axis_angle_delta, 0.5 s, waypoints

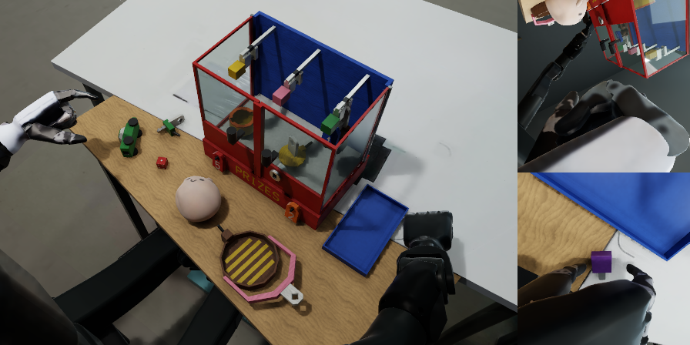R 623 -340 21, 14 -15 -98, 78 63 2, 53, tips -22 96 167, -25 169 181, -27 98 112, -47 103 114, -63 103 107. L 329 272 165, 39 -90 19, 83 43 34, 73, tips 47 93 160, 48 186 161, 42 111 102, 62 113 95, 78 117 89. Camera 156 -340 821, 40 37 -84, 68 -74 0

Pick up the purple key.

right position: 0.1 0.2 -0.7; rotation: -0.35 0.17 0.92 0.7; gripper: 5.0; thumb: 0.0 0.0 0.0; index: 0.0 0.0 0.0
